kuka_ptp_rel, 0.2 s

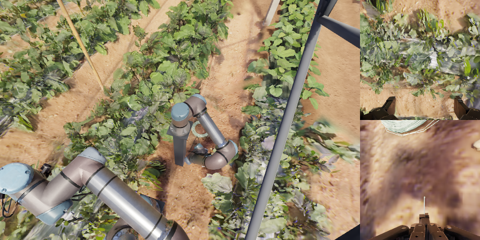R joints 242 33 92 -190 -81 63, -182 -402 138, 30 -33 -89, -95 -1 -31, 1. L joints 73 -127 113 -102 -82 -16, 366 362 1214, 46 -1 -89, -1 100 -1, 88. Camera -215 348 1941, 17 -52 -83, -95 -32 0

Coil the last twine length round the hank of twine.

R: PTP_REL {A1 2.99, A2 0.01, A3 0.05, A4 -0.94, A5 1.09, A6 2.48}
R: GRIP(0.2)
